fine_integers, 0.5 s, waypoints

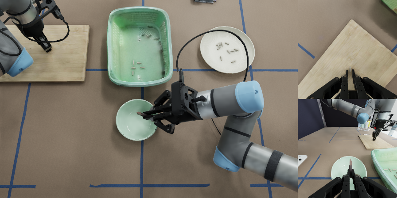R 401 -25 79, 1 82 -57, 100 -1 0, 11. L 676 341 30, 0 0 -100, -77 -63 0, 16. Camera 189 -18 796, 35 -1 -94, -1 -100 1
40141,-2496,7879,-16580,-16357,-8643,1071,67599,34071,2960,-28374,13459,78,1579

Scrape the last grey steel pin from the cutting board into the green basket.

40140,-2491,7889,-16580,-16358,-8643,0,67643,34024,2836,-28374,13459,78,31
